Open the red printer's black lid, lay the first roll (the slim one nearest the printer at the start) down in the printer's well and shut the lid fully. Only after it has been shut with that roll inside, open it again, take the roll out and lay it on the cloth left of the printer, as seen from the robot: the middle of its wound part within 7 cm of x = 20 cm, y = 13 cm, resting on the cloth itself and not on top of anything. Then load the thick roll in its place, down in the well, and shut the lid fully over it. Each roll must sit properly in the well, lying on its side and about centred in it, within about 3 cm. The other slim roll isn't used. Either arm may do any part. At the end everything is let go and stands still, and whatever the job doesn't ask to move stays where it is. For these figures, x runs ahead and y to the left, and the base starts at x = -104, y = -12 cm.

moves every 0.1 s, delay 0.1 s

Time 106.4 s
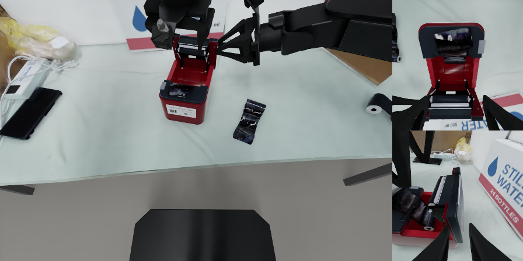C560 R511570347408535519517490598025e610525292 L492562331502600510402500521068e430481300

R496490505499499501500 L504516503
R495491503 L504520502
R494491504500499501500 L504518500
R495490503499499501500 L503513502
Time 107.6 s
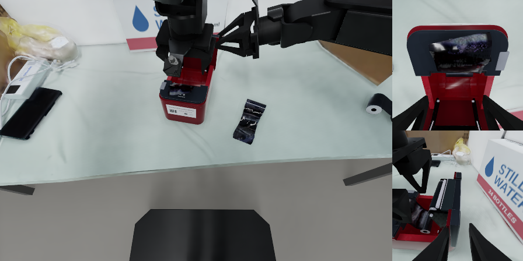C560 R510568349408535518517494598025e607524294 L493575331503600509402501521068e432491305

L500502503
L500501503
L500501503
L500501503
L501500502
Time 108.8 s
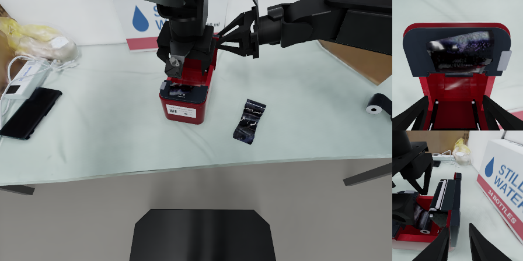C560 R510568349408535518517494598025e607524294 L493576332502600509402500520068e433491305

L499512500
L498513500
L498512500
L498511501
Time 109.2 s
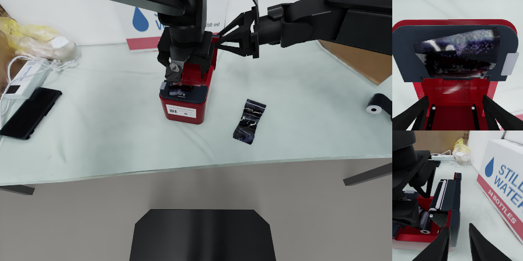C560 R510568349408535518517494598025e607524294 L493579333502600510402500520068e433494306

L498512500
L498508500
L499508499
L500509500
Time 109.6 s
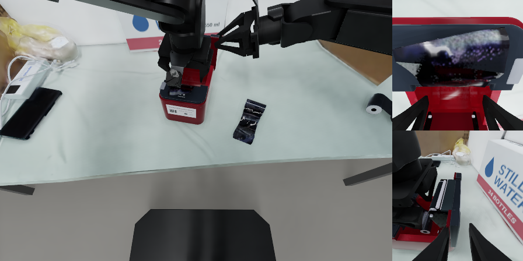C560 R510568349408535518517494598025e607524294 L493583333502600509402500520068e433496307

L499509500
L500509499
L501509500
L501508499
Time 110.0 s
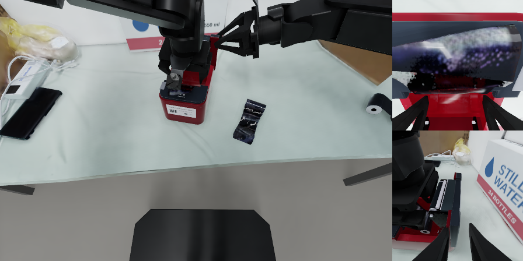C560 R510568349408534518517494598025e607524294 L492585334502600510402500520068e433498307

L500509498
L500510499
L500512498
L500513497
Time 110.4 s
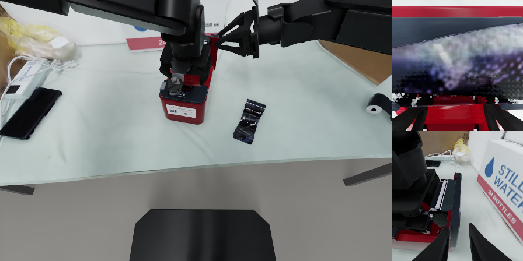C560 R510568349408534518517494598025e607523294 L492588334502600510402500520068e434500308

L500508498
L500507499
L500508500
L500509499
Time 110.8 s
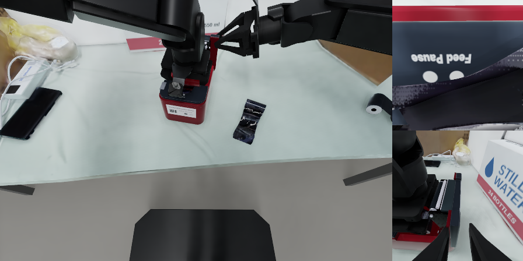C560 R510568349408534518517494598025e607523294 L493591333502600510402500521068e434502308

L499509499499500500491
L498509499499500500491
L498507499499499500494
L499503499
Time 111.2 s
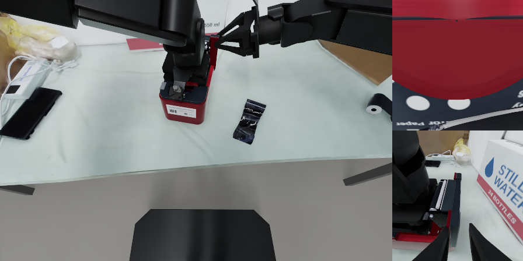C560 R510568349408534518517494598025e607523294 L493593333502600509402500521059e435503309

hold
hold
L499501499500500500487
L499501499500500500487
L500501499500500500492
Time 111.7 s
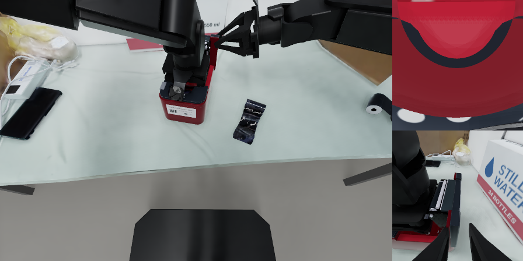C560 R510567349408534518517494598025e607523294 L493594334502600509402500521054e435504309

L500501499499500500493
L500501499499500500493
R504499499501500500507 L500496500
R508499498503500500507 L500492500
R521499495506500498505 L501479499
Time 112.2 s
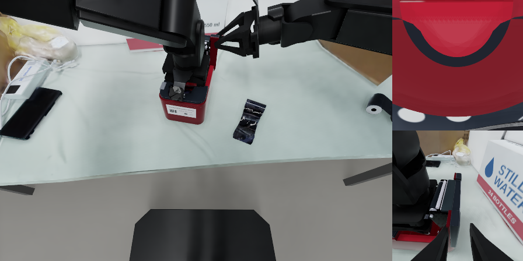C560 R510568349408534518517493598028e608523293 L493594333502600509402500521053e434503309

R531499491507499497500 L502467500
R533499490507496497505 L504455501
R527498491507494496505 L505450501503502498490
R521497495506495496500 L503456499502502499490
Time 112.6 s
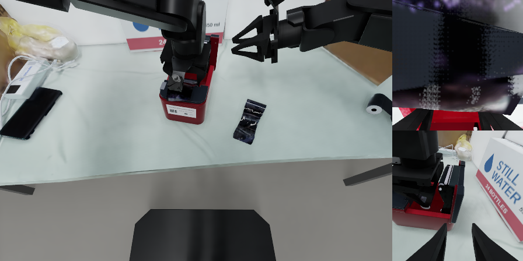C560 R521569346409537518512483598033e614522288 L493584333501600508402500520053e434497307

R521498497506494495540 L498458498
R521501498507493493540 L496457499
R521500501507493493528 L495454501
R524500502507493493509 L487457503
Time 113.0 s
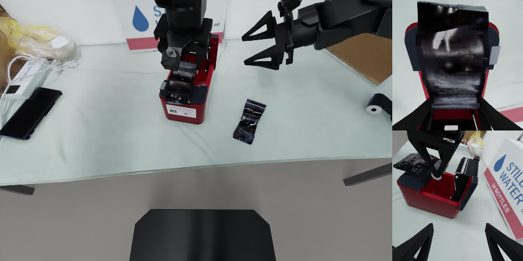C560 R528569342410543510498474597070e617519286 L492571332501600508402499521053e432487303

R526501503507494493500 L481461502
R523501503506495494500 L477467503
R522501503506494493500 L471476501501500500490
R522501501507493493500 L466483498
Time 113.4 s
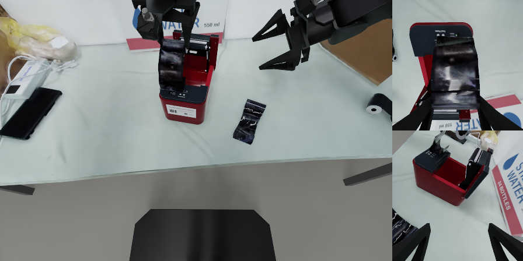C560 R536571341414551503483467593075e618516285 L485559333503600507402501521053e425478297

R521499502507494494500 L462486497500499501490
R523500501507494493500 L462490494499500501490
R521500499507493493500 L465493491
R520500498506492494500 L462496488499500501490
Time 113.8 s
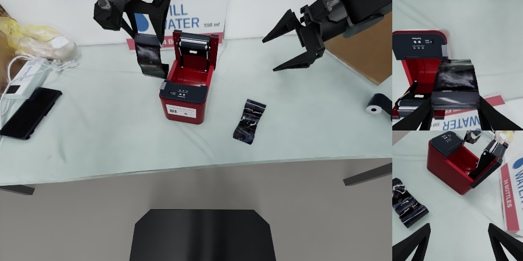C560 R543571341419559499470460586075e619514284 L472556333502600506402501521053e415476291

R513501498503495496500 L476495491
R512503496503496495500 L478497493e477506488
R516503495505493494500 L474501491500502501490e472510486
R520502494506491493500 L467507485497500498490
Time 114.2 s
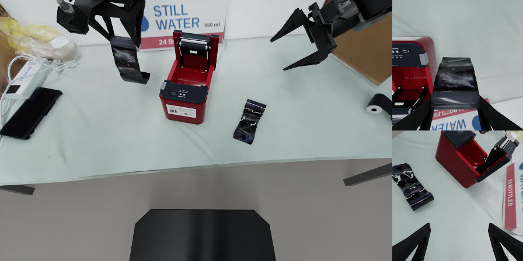C560 R549571340424565497459456580075e620511283 L460556330500600505402499521053e407477286

R512502495503495496500 L478507490
R512502494504494495500 L482513492
R517504492506490493500 L481519494499502501490e482519495
R518502493505492493500 L478522491497500501490e479523494
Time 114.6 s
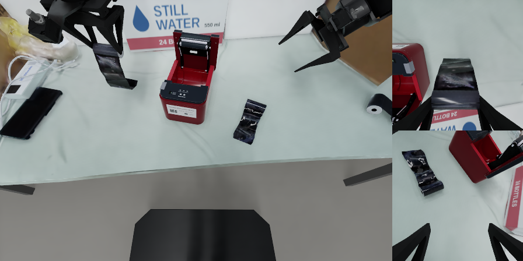C560 R555572339430571494448454572075e621509281 L451560329500600505402499521053e398481282

R518503493505492493500 L488528494496499498490
R518504493506490493500 L499528504
R518503492506491494500 L501530507
R519503493506492493500 L501531509
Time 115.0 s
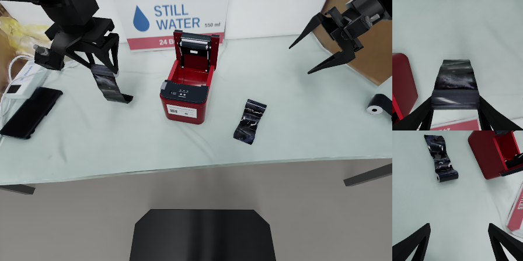C560 R563573338438578493435454561075e622505279 L446572327501600501402501520053e393490283

R520504492506491492500 L502531512e504526514
R517504492505491493500 L502530511e504527514
R520503491506489493500 L505531510
R524504491507487492500 L505528514
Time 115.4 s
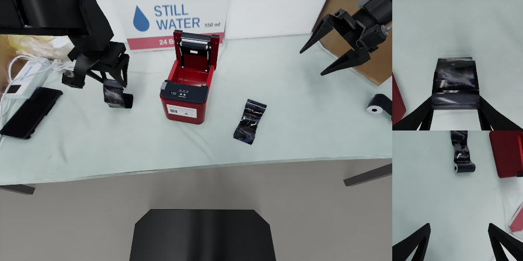C560 R570574337447585493423456547075e624503276 L445586330501600500402501520053e395500288

R517503492503491495500 L504518512
R517503492503490496500 L503517509
R522504493505485495500 L503517511
R529503491505484495500 L503518508e505518507
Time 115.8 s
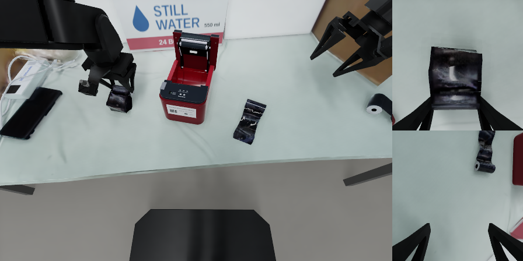C560 R578575335456589491413460529075e626502273 L446595334501600501402501520053e397506291

R530504492504484494500 L502514505e502516504
R531504493504484494500 L503506505
R531504495505485494500 L502502504
R534503496506486494500 L501502502500500500524
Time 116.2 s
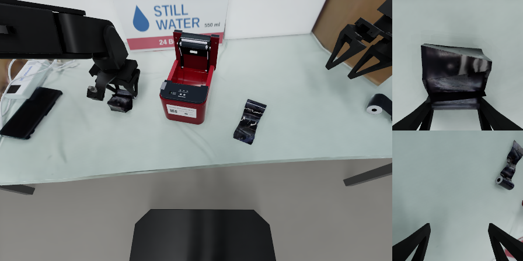C560 R587577331466593487406465501075e629501269 L447600335501600501402501520053e398510293

R534503496505486494500 L501502502500500500524
R534503496505486494500 L501496502500500500518
R534503496505486494500 L502488502
R534503495505486494500 L502475503
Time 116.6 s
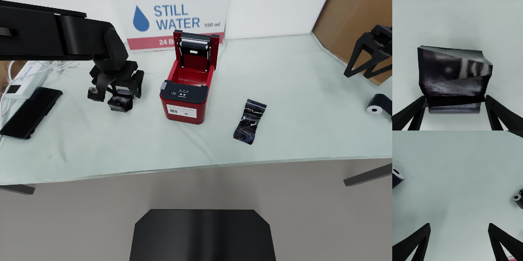C560 R598578329476596488407474474075e631501265 L446601335501600500402501519075e398510293

R535503496506486494500 L502464504
R532503496505487495500e508506487 L503453505503502499500
R531502496504489495500 L500452502
R523504497503493497500 L499462500
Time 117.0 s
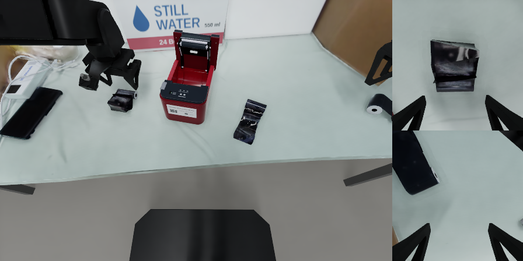C560 R609578327487599491414484451075e634502261 L446590336500600499402500521075e397505291

R521506496503492496500 L499465500
R521506495503491496500 L499468498
R520505495502493497500 L499467500
R517505497501496498500 L500474500
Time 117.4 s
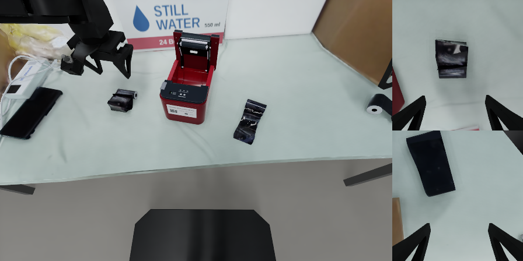C560 R615579326493600495422491438075e635503258 L445580335500600500402500521075e395499288

R515504497501496498500 L501480499
R517505496501495497500 L502484499
R516505496501496498500 L502484500
R515504497501497498500 L502484500
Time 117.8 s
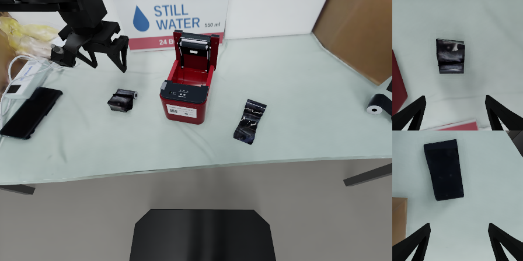C560 R620579325496600497428495431075e636503256 L444576335500600500402500520075e394497286

R513504497501497498500 L501484500
R510504497 L502487500
R511503497501499498500 L502489500
R511503497501497498500 L503490499
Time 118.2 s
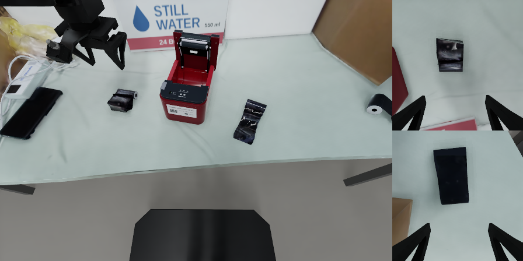C560 R623580324498600499432498427075e636503255 L444574335500600500402500520075e394496286

R510503497501498499500 L503490500
R509503499 L503490500
R506502498 L502490500
R505502498 L501492500
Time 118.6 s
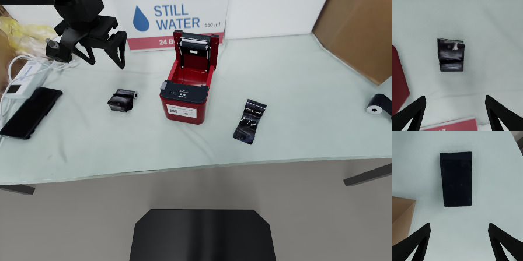C560 R624580324499600500435500424075e637503255 L444573335500600500402500520075e394495285

R505503498 L501497499
R505503498
R504503498
R502502499
